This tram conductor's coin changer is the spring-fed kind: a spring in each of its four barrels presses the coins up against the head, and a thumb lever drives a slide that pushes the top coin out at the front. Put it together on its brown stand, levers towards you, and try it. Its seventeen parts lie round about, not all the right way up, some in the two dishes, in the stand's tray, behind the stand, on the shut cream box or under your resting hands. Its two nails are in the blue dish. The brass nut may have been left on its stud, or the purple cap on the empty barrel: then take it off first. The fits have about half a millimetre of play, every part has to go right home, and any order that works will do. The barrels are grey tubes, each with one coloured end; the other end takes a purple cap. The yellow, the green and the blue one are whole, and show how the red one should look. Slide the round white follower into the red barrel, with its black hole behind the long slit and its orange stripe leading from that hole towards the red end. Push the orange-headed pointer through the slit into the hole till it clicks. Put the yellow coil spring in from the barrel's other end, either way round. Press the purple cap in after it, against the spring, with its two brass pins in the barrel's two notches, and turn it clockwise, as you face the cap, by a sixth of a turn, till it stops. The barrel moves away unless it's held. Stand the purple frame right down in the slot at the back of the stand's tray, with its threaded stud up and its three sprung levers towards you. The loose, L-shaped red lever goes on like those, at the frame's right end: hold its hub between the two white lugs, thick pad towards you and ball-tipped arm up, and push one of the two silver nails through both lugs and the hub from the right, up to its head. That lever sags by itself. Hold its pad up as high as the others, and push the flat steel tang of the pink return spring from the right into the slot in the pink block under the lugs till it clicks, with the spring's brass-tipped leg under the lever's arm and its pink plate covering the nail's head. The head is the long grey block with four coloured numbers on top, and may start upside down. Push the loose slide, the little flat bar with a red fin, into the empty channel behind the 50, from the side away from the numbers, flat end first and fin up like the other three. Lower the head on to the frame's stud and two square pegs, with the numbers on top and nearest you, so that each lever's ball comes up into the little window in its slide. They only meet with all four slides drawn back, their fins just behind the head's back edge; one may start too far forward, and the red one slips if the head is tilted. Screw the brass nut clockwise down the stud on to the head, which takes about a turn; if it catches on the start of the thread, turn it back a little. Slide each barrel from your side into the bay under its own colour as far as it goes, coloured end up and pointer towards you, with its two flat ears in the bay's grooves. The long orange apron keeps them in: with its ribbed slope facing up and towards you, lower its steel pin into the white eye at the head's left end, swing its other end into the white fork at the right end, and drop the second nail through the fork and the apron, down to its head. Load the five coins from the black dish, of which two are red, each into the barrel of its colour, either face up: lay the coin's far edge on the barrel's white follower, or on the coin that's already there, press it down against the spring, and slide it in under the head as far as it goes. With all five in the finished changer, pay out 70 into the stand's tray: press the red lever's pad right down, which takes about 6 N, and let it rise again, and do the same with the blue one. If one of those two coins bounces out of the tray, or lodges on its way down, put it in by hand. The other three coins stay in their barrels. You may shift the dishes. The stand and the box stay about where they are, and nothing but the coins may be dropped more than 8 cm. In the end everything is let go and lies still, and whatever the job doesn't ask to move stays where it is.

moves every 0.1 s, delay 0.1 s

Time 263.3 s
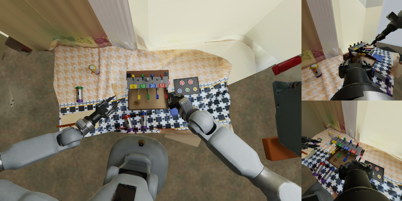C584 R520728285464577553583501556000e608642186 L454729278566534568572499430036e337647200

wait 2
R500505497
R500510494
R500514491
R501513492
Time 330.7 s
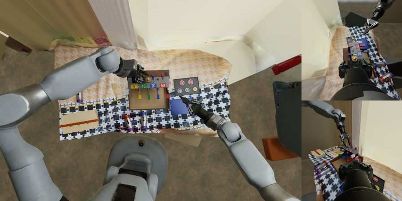C584 R536725281430534562566500575000e613644167 L496725303554584500499501400039e392622252

L502499495
L501499499
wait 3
L501492499500499500500
L500485499
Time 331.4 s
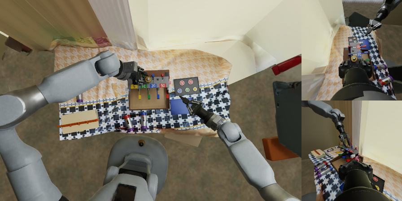C584 R536725281430534562566500575000e613644167 L496724302553585501500501400039e389622251

L501488500500491499500
L500495501500483499500
L500501496500482500500e490495495
L502501494500483500500e495492496
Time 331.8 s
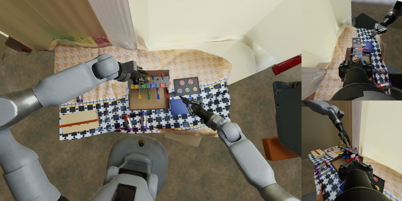C584 R536725281430534562566500575000e613644167 L496721303553584512521501402039e386621250

L499501495500483500500
L499501496499483500500
L500501496499482500500e501494499
L502501496500482500500e506489500
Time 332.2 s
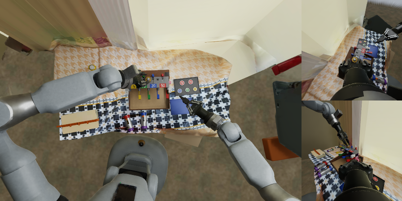C584 R536725281430534562566500575000e613644167 L496721303548584526548500412039e384620249

L500502496501486500500
L500505496500488500500
L500504498500493500500e507494501
L502501497e506492500
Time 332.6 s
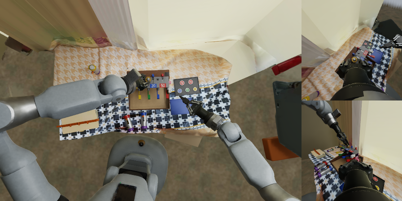C584 R536725281430534562566500575000e613644167 L496722303543584535562501422039e386618249

hold
hold
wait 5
L499504500
L499506500
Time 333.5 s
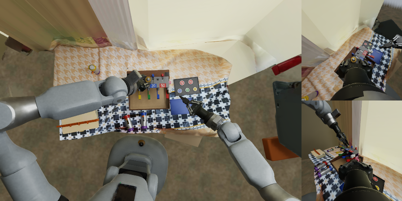C584 R536725281430534562566500575000e613644167 L496721303543583535562501422039e388616249

L499508499e508492500
L499508499499501501500e510489500
L498504501
L498501503500500500494
